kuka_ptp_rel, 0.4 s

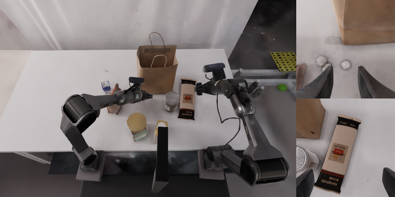R joints 11 62 -55 2 56 -4, 267 -251 238, 55 8 -83, 14 -99 0, 86. L joints -50 98 -56 43 33 -75, 324 71 88, 55 -2 -84, -10 -99 -4, 29. Camera -183 14 900, 51 0 -86, 0 -100 0

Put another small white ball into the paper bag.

R: GRIP(86.0)
L: PTP_REL {A1 -0.22, A2 2.06, A3 0.48, A4 3.44, A5 -0.49, A6 -3.65}
L: GRIP(29.9)
